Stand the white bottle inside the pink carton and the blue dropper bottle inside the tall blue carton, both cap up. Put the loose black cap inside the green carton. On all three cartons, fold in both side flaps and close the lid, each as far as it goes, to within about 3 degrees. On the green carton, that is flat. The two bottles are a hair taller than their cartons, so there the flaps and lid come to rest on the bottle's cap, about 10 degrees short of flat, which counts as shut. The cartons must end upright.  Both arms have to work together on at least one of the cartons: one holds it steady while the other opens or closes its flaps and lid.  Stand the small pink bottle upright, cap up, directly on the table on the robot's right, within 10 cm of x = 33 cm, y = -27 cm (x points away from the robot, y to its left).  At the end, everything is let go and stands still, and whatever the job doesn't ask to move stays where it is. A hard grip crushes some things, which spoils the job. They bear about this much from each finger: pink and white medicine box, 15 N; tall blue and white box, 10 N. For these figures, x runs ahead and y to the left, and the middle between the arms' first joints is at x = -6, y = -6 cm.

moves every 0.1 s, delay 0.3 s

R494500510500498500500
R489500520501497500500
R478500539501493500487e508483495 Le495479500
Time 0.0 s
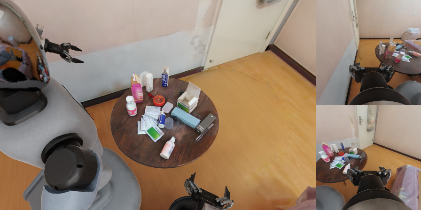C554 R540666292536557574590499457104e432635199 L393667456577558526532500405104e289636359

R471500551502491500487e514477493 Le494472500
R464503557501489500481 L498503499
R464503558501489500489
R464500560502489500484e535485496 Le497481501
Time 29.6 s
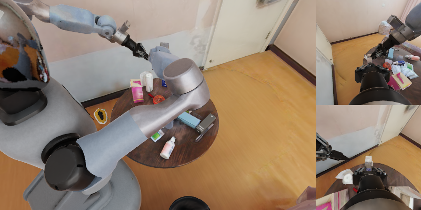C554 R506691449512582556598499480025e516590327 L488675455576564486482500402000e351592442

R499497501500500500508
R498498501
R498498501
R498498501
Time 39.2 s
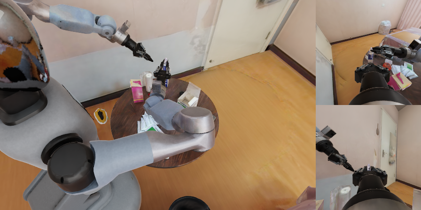C554 R505669451520488597598499480018e525626313 L488675454576564486482500402000e351592442

R499527501
R499522500e495519499
R499514500e496515498
R501512499
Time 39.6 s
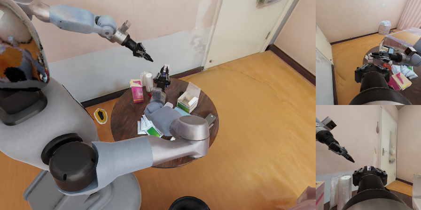C554 R506682451521489597598500479018e523636313 L488675454576564486482500402000e351592442

R501506500500500500514
R498503501501499500505
R497501501
R498502500
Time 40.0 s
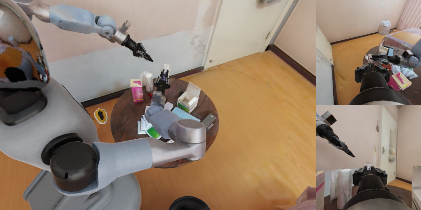C554 R506687450521489597598500478019e522640313 L488675454576564486482500402000e351592442

R498501500
R498501500
R498501500
R498501500
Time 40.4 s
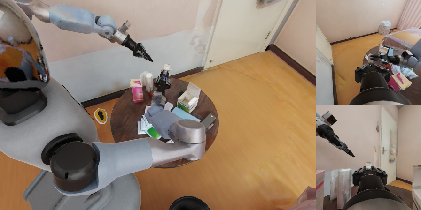C554 R506687451521488597598500479023e522640313 L488675454576564486482500402000e352592442

R498501500
R498501500
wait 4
R500499499495501501500 L506511499501502500500
R500497498490501502500 L513522498501504501500
R501492497483501504491 L518535497500504503500
R501486496479501505491 L521539498500504504500
R505482496478501505489 L518531498500503503500
R509483496477501506493 L514519499
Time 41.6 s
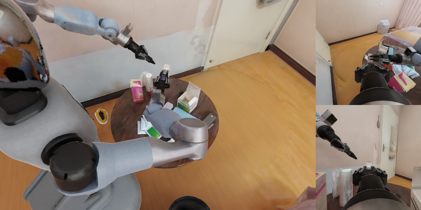C554 R506688450522504597597500478020e524633311 L493682453574565483477501403000e358592444

R517487495477502506493e504452494 L511512500
R521487496478502505500e501456498 L509510499
R521493497483501503493 L505506500
R519495500488502502500 L502502501
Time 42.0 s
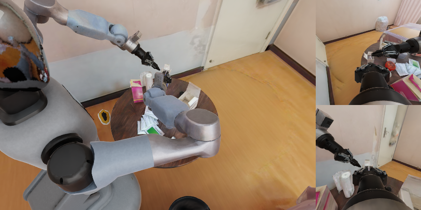C554 R509686447522540589597501476007e528617308 L499691452572567481475500403000e369594446

R511508499493502501500
R505512503
R501513501
R499509500
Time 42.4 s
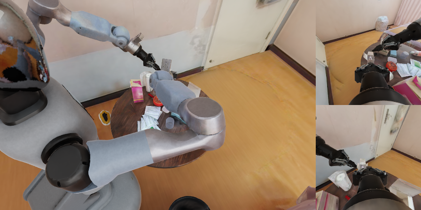C554 R514686446521557579597500474000e528608308 L501692452572567481475500403000e371595446

R496498502
R494494503
R491492504
R490491504
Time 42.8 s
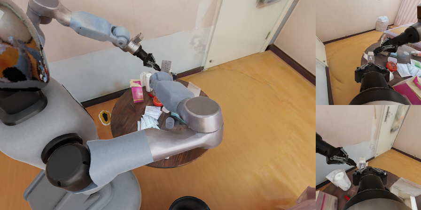C554 R514690446522558578596499474000e527609310 L501692452572567481475500403000e371595446

R490495504
R489498504
R491502503 L498495501
R492507502 L495490502
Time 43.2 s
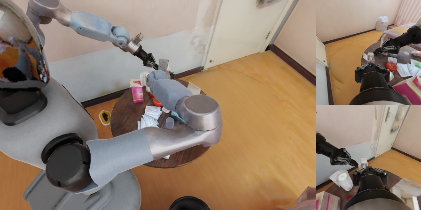C554 R511689447522558578596499474000e527609311 L501692452572567481475500403000e371595446

R495506501 L497486502
R498504499 L499488501
R498504499 L504492499e498501500
R498504499 L508495498
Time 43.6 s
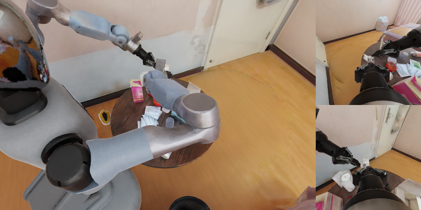C554 R508689449522557579596499473000e526609313 L500689453572567482475500403000e370595446

R498504499 L509499497
R498504498 L509503497
R498504498 L507507498
R498504498 L505509499
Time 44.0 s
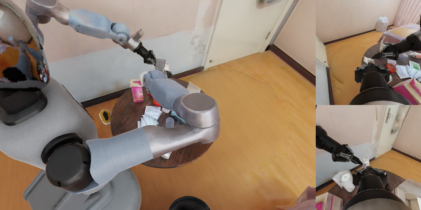C554 R508689449522557579596499473000e526610313 L502687452572566481475500403000e371595446

R498504498 L502506500
R498504499 L500503501
R498504499 L499503501
R498504499 L499503500
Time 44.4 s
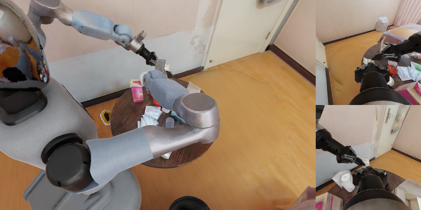C554 R508689449523557579596499473000e526610313 L505689451573566481475500403000e373595446

R498503499 L498503500
R498503499 L498503500
R498503498 L498503500
R498503498 L498503500
R498503499 L498503500
R498503499 L498502500
R498503499 L498502500
R498503498 L498502500
R498503498 L498502500
R497498498 L498497500
R497493498 L498492501
R494494491 L493490506
R493496485 L488490512
R494499485 L488493519
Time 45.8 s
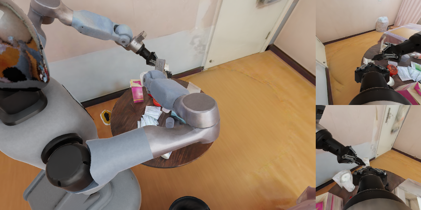C554 R507689448522558579597499474000e526609313 L504689451572567481475500403000e372595446

R495501488 L493494522
R498506496 L502498528
R501512501 L509502532
R504508505 L515506522
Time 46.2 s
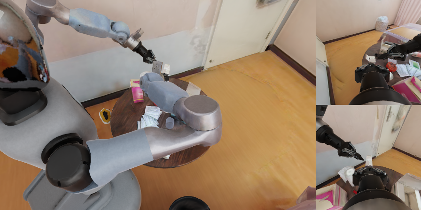C554 R503690443521558578597499474000e527609311 L500687456572567481474499403000e371595446

R505502507 L520504511
R505496507 L522499499
R504496504 L522496495
R504495502 L514489492
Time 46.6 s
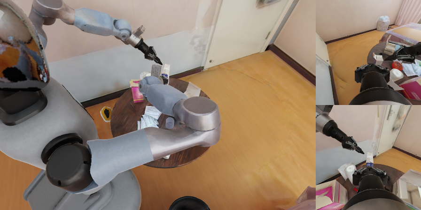C554 R503694443521559578597499474000e526611312 L504690465572567481475500403000e376597446

R503495502 L504486489
R503495502 L500483485e485495500
R503495502 L499483483e484496500
R503495502 L499486480
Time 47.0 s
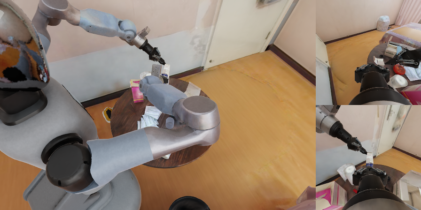C554 R503694444521559578597499474000e526611313 L508689462571568482475500403000e379597446

R503495502 L498490479
R503496502 L498498480
R503497501 L498503481
R503498501 L499507486
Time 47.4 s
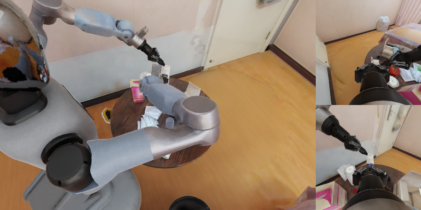C554 R503694444521558578597499474000e526611313 L506686455572567482475500403000e375596446

R503498501 L499509491
R503498501 L500506497
R502498501
R502498500
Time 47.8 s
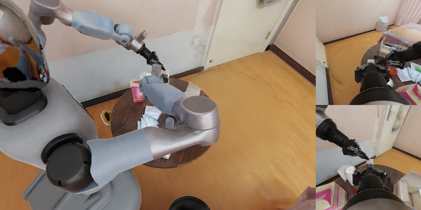C554 R503694444522558578597499474000e526611313 L506689450572567482475500403000e373596446

R501498500
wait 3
R498491494 L500491499
R497482488 L500481499
R494477475498501501514 L505479496502502502514
R492477466497501501508 L512481495504505503507
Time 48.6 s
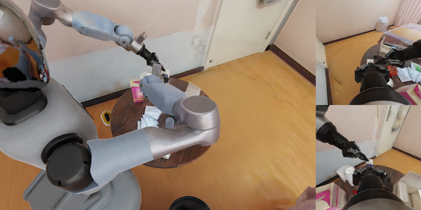C554 R504692443522558579596499474000e527610311 L505689449572567481475500403000e373596446

R489481459495502502513 L522496487506511509513
R489487455494504503507 L528510484508514513508
R489489455494504503516 L533518482510516515518
R489490455493504502512 L531523483510517516514
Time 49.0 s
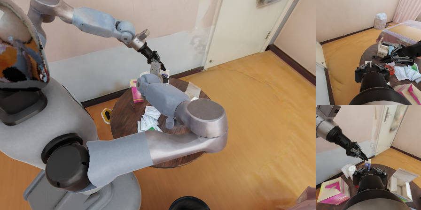C554 R502684431524562575595499470009e529604302 L508686446564574478467501406009e382592444

R490489455493504502518 L531522484510516516520
R489489455494504503512 L531522486510515515513
R491490455494504503517 L525516491508512511513
R490490455493504502512 L520510495506508507507
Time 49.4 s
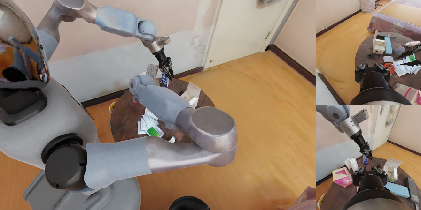C554 R499680413527569567593500463027e529599292 L519696436538589476444501417030e409591436

R492491464494503501513 L511501503503503503500
R493492473496502501508e499498483 L507497502e503507500
R497496486e500501490 L503496504e496504505
R498499495 L504495499
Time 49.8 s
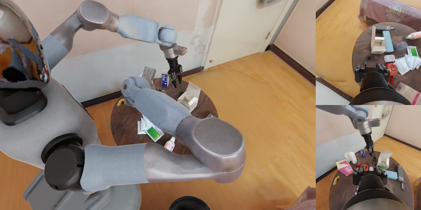C554 R497676395528576559590499457045e529595283 L525702432523595479433499426042e427595427

R499502498 L503495500
R499502499 L503495501
R499502499 L503496501
R499502499 L503496501
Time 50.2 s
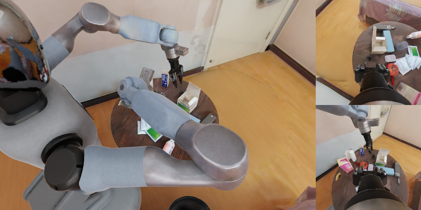C554 R496674392529577557590499456050e529595280 L525702433523595479433500425042e428596427

R499502499 L503496500
R499502499 L503495501
R499502499 L503495501
R499502499 L502496501
L502496501
L503496501
L503496501
L503496501
L502496500
L502496500
L502497500
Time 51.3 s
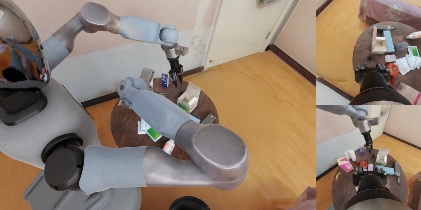C554 R496675392528577557590499456050e529595280 L525702433523595479434500425042e428597427

L501497500
L501497500
L505506499
L509514498
L511523495501500499500
L511525496
L508520496
L506515497e502518501
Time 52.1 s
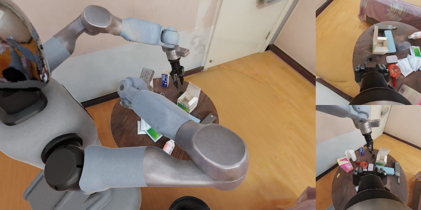C554 R496675392528577557590499456050e529595280 L528707432524595480434501425042e430600426

L505511499e500516503
L505510496
L502505499499499499492
L502501499500500499492
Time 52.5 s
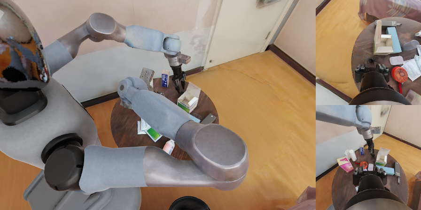C554 R496675392528577557590499456050e529595280 L530714431523595481433501426042e432606425

L501498500500500500484
L501498500500500500484
L501498500500500500487
L501499500500500500493
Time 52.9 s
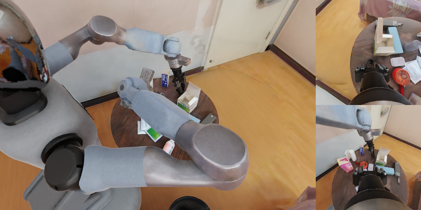C554 R496675392528577557590499456050e529595280 L531716430524595480434501425032e432609425

L501499501500500500493
L501499501500500499493
hold
hold
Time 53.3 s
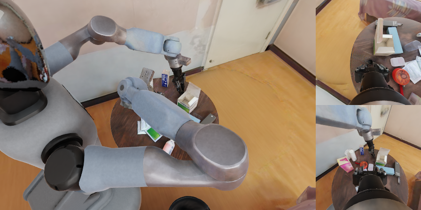C554 R496675392528577557590499456050e529595280 L531716430524595480434501425026e432609425

hold
hold
L498488502
L496477503
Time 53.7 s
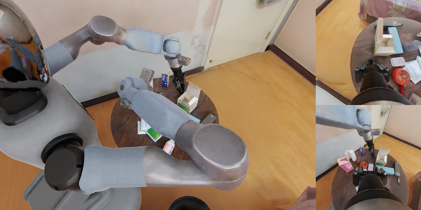C554 R496675392528577557590499456050e529595280 L531716430524595480434501425026e431607426

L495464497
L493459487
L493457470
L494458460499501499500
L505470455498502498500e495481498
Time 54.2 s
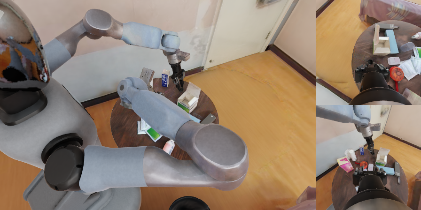C554 R496675392528577557590499456050e529595280 L528705429524595480434501425023e428600427

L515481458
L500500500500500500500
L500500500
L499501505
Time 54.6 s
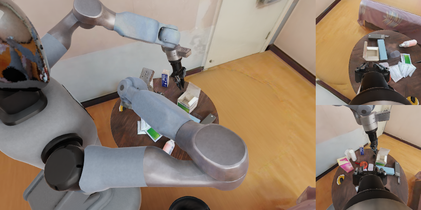C554 R496675392528577557590499456050e529595280 L529693416526594479434501425019e424592428

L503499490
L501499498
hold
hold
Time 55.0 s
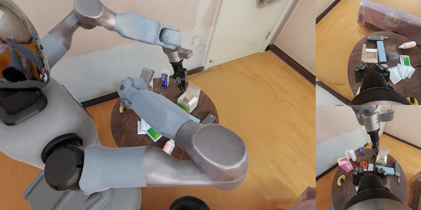C554 R496675392528577557590499456050e529595280 L529693414526594479434501425019e425591427

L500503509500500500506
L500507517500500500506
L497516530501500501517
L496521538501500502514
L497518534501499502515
